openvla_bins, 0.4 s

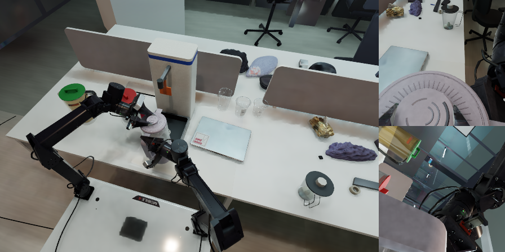R -188 50 869, -86 -43 28, -26 -10 -96, 24. L -163 -27 893, 91 35 21, -15 77 -62, 49. Camera 1056, 1 -60 -80

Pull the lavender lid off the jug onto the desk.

128 128 128 128 128 127 0 127 124 123 128 127 128 20
